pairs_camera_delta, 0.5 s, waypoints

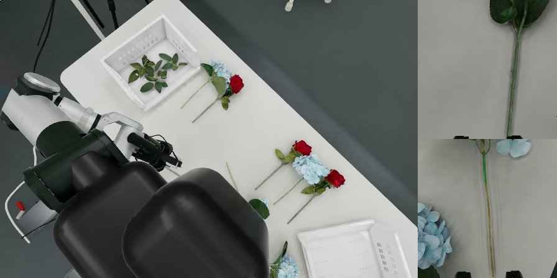R 99 456 845, 43 9 90, -43 90 12, 23. L -163 87 935, 41 37 83, -41 89 -20, 24. Camera 1056, 0 -18 -98

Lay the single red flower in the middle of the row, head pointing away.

R: position x=+0 y=+0 z=+0 grip=+1 | L: position x=-19 y=+28 z=-13 rotation rx=+0.0 ry=+4.1 rz=+7.4 grip=-1
